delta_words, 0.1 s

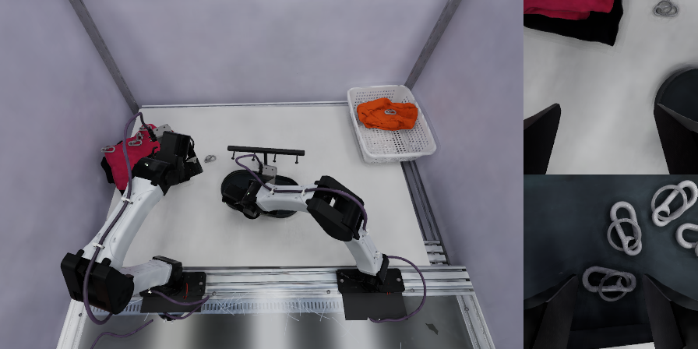R -1 931 452, 26 69 67, 96 -8 -29, 56. L -267 749 463, -27 72 64, 90 -5 43, 84. Camera 955, -2 86 52, 100 2 0

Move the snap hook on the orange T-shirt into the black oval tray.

R right 18 up 56 away 4 tipaway 3 ccw 2 tipleft 3 close 1 L right 0
